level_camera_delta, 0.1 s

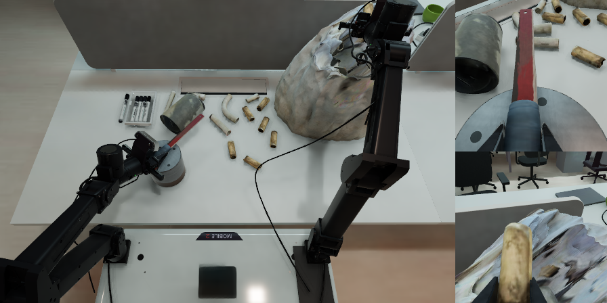R 392 454 687, 19 28 94, 98 0 -20, 22. L -200 745 433, 56 43 70, 78 2 -63, 26. Camera 879, 1 86 51, 100 -1 0

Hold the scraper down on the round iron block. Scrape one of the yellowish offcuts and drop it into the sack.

R500500500500500500478 L501506496497501500474
